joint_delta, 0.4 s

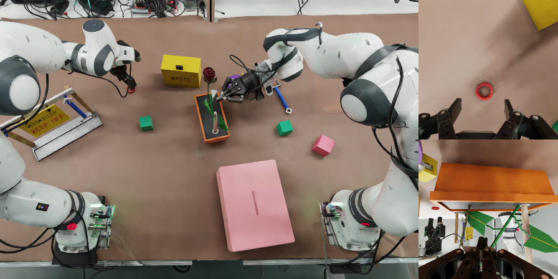R joints 35 37 -8 -107 88 103 37, 426 -21 143, -39 87 -29, -92 -40 1, 0. L joints -14 24 0 -123 0 148 25, 554 400 59, 0 1 -100, -64 -77 -1, 72. Camera -77 22 1045, 34 0 -94, -1 -100 0

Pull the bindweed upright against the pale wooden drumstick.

R496494502487508516492500 L500500500500500500500499
